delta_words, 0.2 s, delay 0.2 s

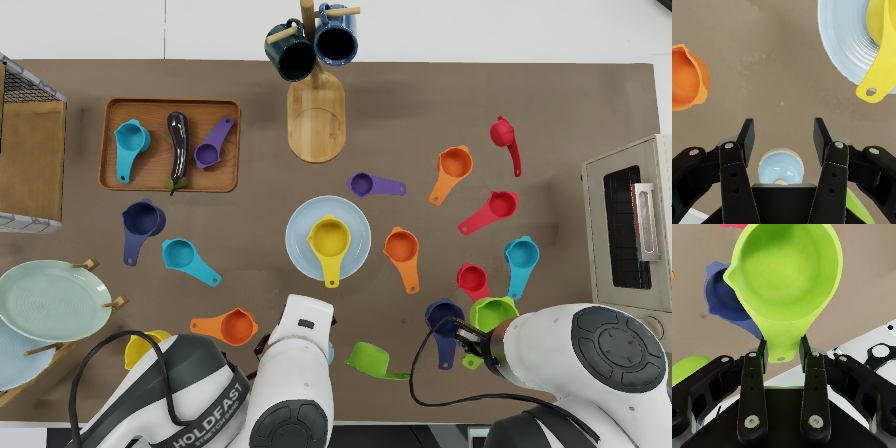R 256 626 -159, 5 97 -25, 87 -17 -47, 34. L -72 657 -107, -9 99 14, 88 1 48, 54. Camera 753, 0 99 11, 100 0 0

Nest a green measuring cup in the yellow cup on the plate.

R left 69 up 5 away 38 tipnear 2 ccw 9 tipright 1 close 34 L left 24 up 8 near 47 ccw 13 tipright 1 close 1
